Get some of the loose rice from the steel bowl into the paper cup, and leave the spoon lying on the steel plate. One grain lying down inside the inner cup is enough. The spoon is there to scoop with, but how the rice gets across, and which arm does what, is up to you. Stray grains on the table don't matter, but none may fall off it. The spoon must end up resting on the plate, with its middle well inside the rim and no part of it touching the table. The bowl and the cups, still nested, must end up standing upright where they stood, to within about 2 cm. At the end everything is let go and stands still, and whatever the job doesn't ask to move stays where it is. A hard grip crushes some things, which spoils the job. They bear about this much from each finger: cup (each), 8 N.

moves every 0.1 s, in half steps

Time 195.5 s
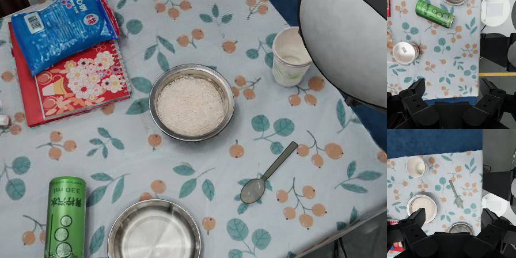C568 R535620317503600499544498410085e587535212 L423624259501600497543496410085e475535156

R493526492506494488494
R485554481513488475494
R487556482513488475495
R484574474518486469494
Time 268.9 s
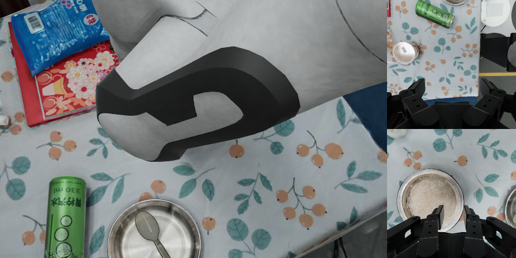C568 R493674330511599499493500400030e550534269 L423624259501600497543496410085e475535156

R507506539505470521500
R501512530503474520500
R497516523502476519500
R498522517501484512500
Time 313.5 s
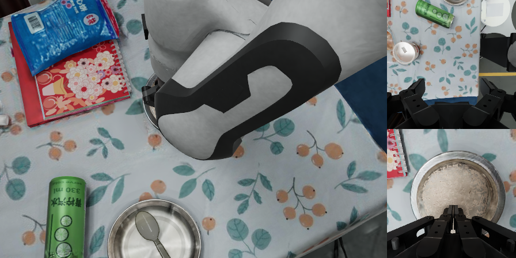C568 R496687334500600501598500519001e555540283 L423624259501600497543496410085e475535156

R505496498
R505496498
R505496498
R505496498
R505496498
R505496498
R505486498
R505476498
R505458498
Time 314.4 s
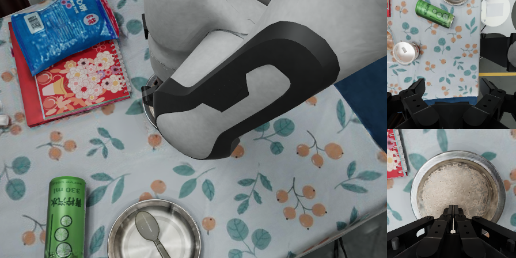C568 R496687334500600499598501518001e555539283 L423624259501600497543496410085e475535156

R506440501
R510442507
R514450512505494498499
R516462513505494498499
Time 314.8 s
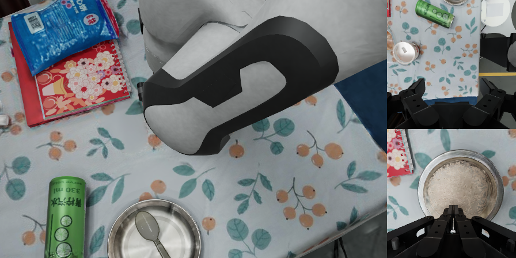C568 R495682333500600499599501517001e555538280 L423624259501600497543496410085e475535156

R515474510503494499499
R513478509503494499499
R512480511503494499499
R511480510503496499499
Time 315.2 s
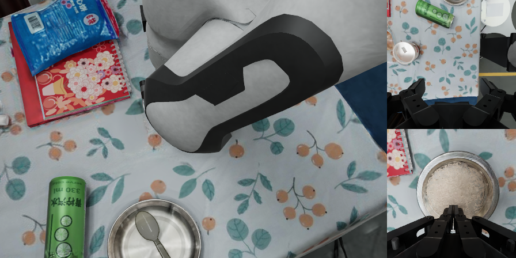C568 R496681333500600499598500518001e556537279 L423624259501600497543496410085e475535156

R508484506
R504490502
R500496500
hold
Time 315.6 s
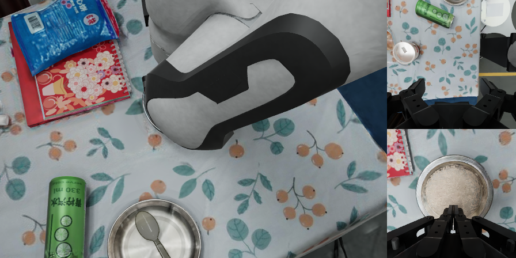C568 R497679334500600500598500519001e557536277 L423624259501600497543496410085e475535156

R498504499
R497504501
R497504501
R497504501
R497504501
R497504501
R497504501
R497504501
R496512498500512500515
R494518495500522500515
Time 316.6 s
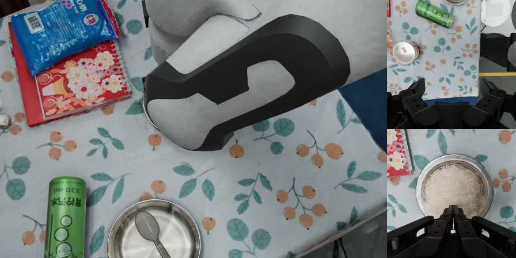C568 R497679334500600500598500519001e557536276 L423624259501600497543496410085e475535156

R493518496500522500515
R491522495502524501515
R490522497502526501514
R489520499504524502512
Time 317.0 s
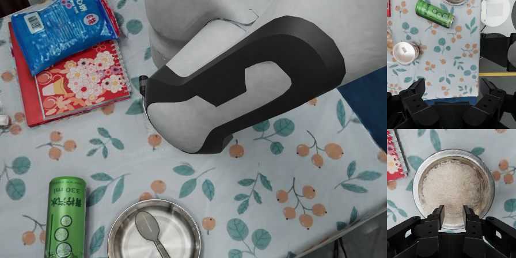C568 R497681332500600498600500508029e556537278 L423624259501600497543496410085e475535156

R491520500504516500500
R492518503504510500500
R494518504504506500500
R495516506504504500500
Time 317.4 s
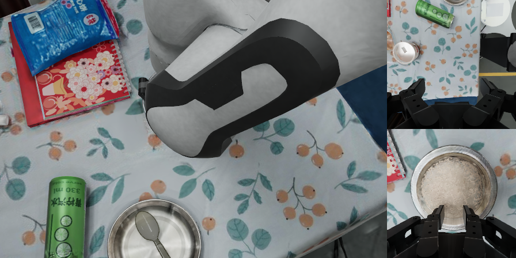C568 R497683332500600498600500502029e555537279 L423624259501600497543496410085e475535156

R494516508504504500500
R495518509504502500500
R494514508506502501500
R493512510507502499500
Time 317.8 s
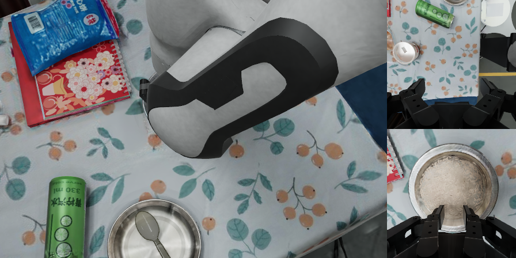C568 R497684332500600497600500502029e555538280 L423624259501600497543496410085e475535156

R494510508507502499500
R494508508507502499500
R494506508507502499500
R495506509505502498500
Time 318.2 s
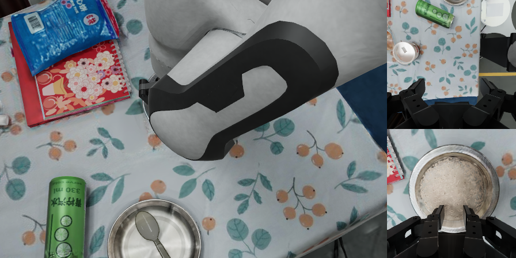C568 R496685332500600499600500501029e555538280 L423624259501600497543496410085e475535156

R496506507
R495504504
R495502504
R497500505
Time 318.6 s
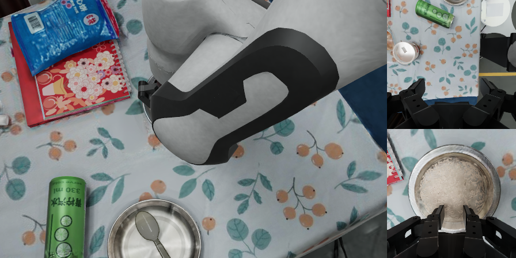C568 R496685332500600500600500501029e554538281 L423624259501600497543496410085e475535156

R497500505
R497498505
hold
hold
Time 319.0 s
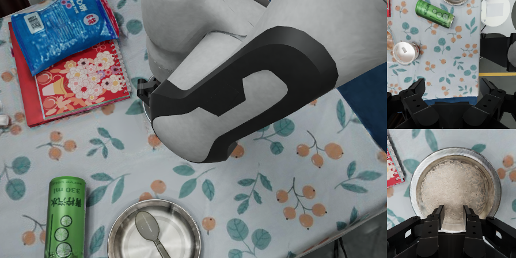C568 R496685333500600500600500501029e554539281 L423624259501600497543496410085e475535156

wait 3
R501502498
R501504498
R501506498
R501508498
R502508501
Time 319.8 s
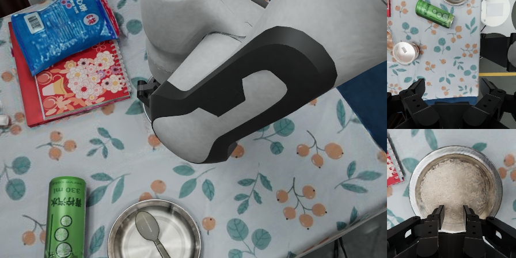C568 R496686332500600500600500501029e554539282 L423624259501600497543496410085e475535156

R502508501
R499508502
R499508502
R497506501
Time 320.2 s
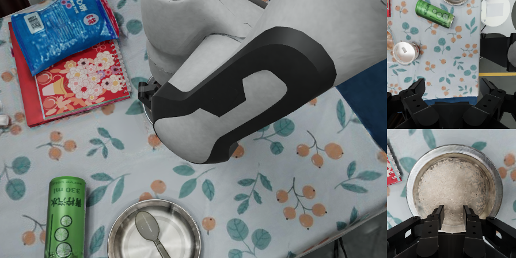C568 R496687332501600499600499501029e554539283 L423624259501600497543496410085e475535156

R497504501
R497504501
R497504501
R497504501
R497504501
R497504501
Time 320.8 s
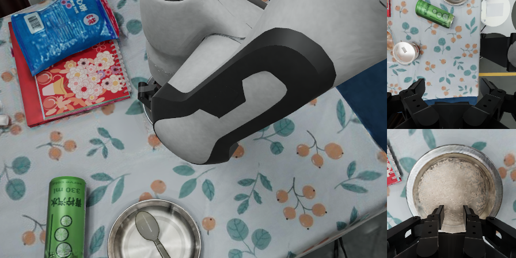C568 R496687332501600500600499501029e554539282 L423624259501600497543496410085e475535156

R497504501
hold
hold
hold
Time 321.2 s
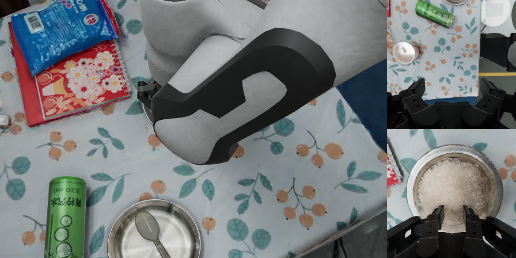C568 R496687333501600500600499501029e554540283 L423624259501600497543496410085e475535156

hold
hold
R501504498499500502486
R501504498499500502486
R501504498499500502488
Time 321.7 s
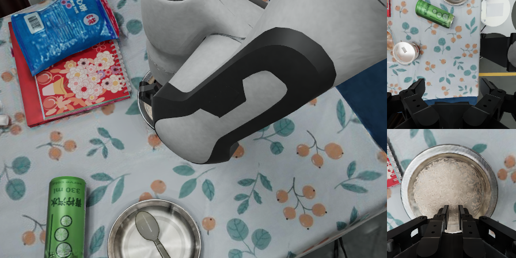C568 R496687333500600500600500500015e554540283 L423624259501600497543496410085e475535156

R500504496
R500504496
R503504495
R503504495
R501504494
R503504495
R503504495
R503504495
R503504495
R503504495
R503504495
R503504495
R501504494
R503504495
R503504495
R503504495
R503504495
R503504495
R503504495
R503504495
R504504493
R505504491
R506504488498498499505
